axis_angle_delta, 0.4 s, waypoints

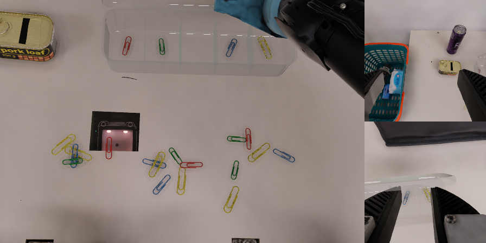R 372 -175 134, 57 -5 -82, -8 -100 0, 35. L 213 289 339, 80 0 -60, 1 -100 2, 94. Camera 7 -11 699, 34 -7 -94, -1 -100 7

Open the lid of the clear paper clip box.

right position: 0.9 0.4 0.0; rotation: 0.38 -0.79 0.48 0.2; gripper: 3.6
left position: 0.0 0.0 0.0
